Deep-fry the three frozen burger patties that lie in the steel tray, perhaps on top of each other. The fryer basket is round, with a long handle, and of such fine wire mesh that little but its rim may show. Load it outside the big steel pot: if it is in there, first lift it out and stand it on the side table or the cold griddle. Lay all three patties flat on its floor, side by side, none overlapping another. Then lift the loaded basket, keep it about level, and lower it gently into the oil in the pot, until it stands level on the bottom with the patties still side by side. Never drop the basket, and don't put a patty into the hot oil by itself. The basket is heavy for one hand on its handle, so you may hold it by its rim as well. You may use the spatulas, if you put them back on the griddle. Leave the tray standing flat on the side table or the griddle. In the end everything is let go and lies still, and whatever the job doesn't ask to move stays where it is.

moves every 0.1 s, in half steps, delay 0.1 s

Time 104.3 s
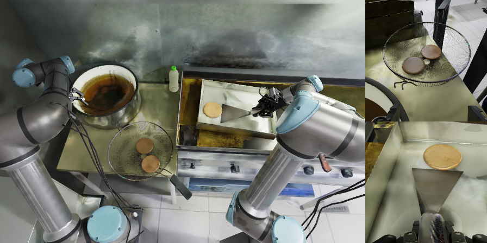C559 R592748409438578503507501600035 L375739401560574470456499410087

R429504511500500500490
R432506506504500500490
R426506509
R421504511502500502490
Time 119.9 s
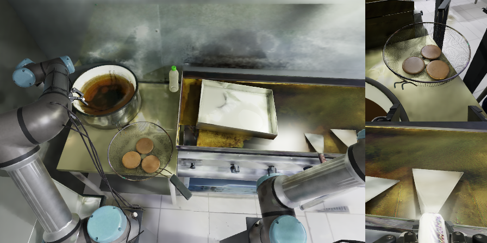C559 R708749347496570571600500506035 L375739401560574470456499410087

R504536498
R498522500502500502525
R498514500502500502525
R498508500500500502525
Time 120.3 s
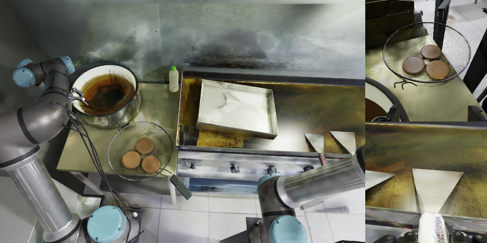C559 R709753346496569572600499506035 L375739401560574470456499410087

R498506500500500502525
R498504500500500500518
hold
hold
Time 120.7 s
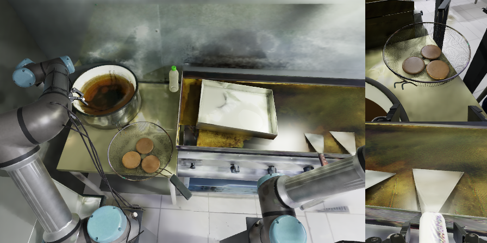C559 R709754346496569573600500506060 L375739401560574470456499410087

hold
hold
hold
hold
R499490490500500500506 L510500499504502506474
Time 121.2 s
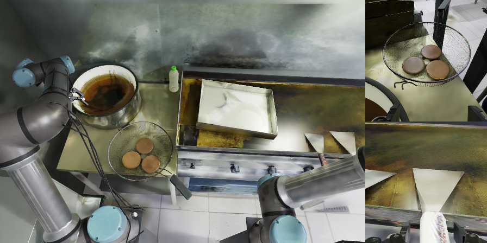C559 R709754346496569573600500506060 L375739401560574470456499410087

R501482480500500500506 L518500501507502514474
R494450466500500500506 L532502500513506523474
R487424453500498500505 L542500499516508531490
R448402495498494502500 L548502501520508535489
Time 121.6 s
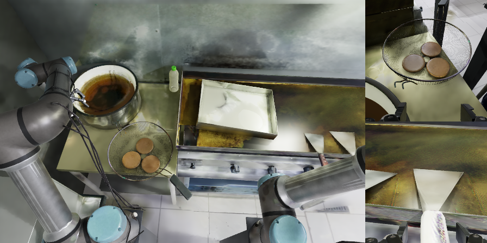C559 R708752344496569573600500506066 L377739401556578471455500411067

R412392542498490502500 L550504501520510539500
R379388588496486502500 L552506501522510539500
R355390619494482502500 L552508501523510541500
R338392631494482502500 L552510501525510541500
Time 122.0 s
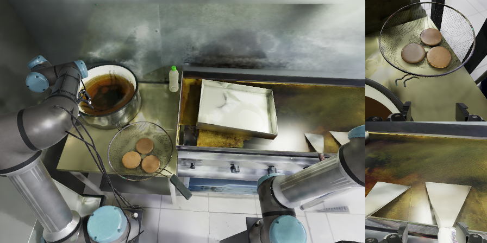C559 R700740347493569572600500509066 L383740401542587476451500413061

R326396635494480502500 L552512501525510541500
R314404630494480502500 L552512501524510539500
R303408623494480502500 L552514501524510539500
R293418611494480502500 L552516501526510538500
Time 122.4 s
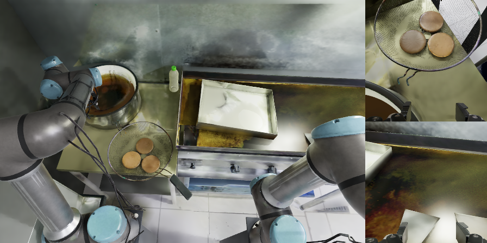C559 R680727363487571569598502517066 L389742401526595484447500415061

R284426602492480503500 L552516501526510538500
R275438584492482503500 L550518501526510538500
R268446573492482503500 L550520501526510538500
R263460553494482502500 L548520501526510538500
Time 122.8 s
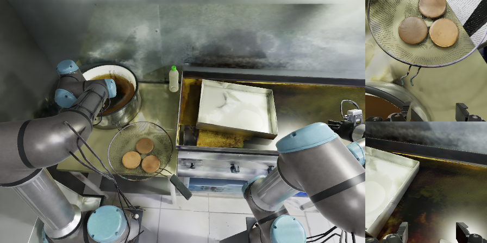C559 R651717378479573565596504526066 L396744401507600494443500418061

R258470537494480502500 L548522501528510538500
R255486518494480502500 L548522501528510536500
R254496502494480500500 L548524501528510536500
R254510481494480500500 L548524501528510536500
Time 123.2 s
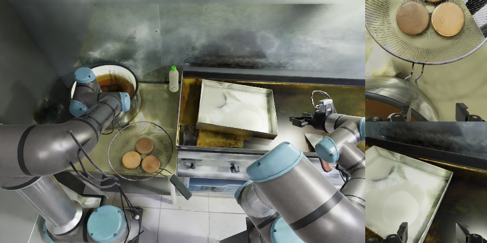C559 R625714382474574562594505533066 L401747402493600504440499420061

R255522465494480500500 L546526501528510536500
R260534449494480500500 L546526501530510536500
R264544437494480500500 L544526501530510536500
R271554422492480501500 L544528501530510534500
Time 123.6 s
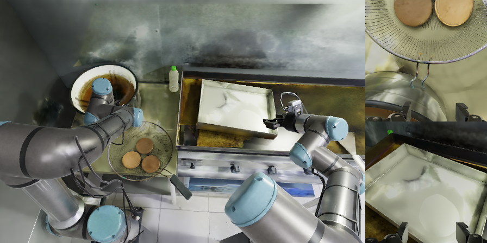C559 R592717378468576557591506542066 L407750402477596518437499423061

R278562410492480501500 L544528501530510534500
R285570397492482501500 L544530501532510534500
R291576391494482500500 L544532501532510534500
R296582383494482500500 L540530501530510532500
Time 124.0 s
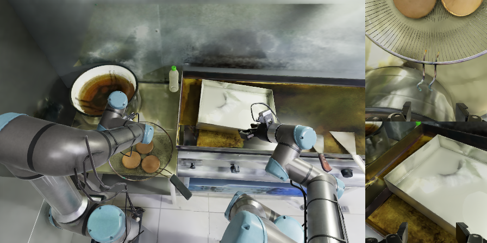C559 R565725367464577552587508549066 L412754402465588531433500425061

R300586378494480500500 L536526500528508528500
R305590370494480500500 L526518500519506521500
R311594366494480500500 L516512499513504513500
R315596359494480498500 L510506499506502508500
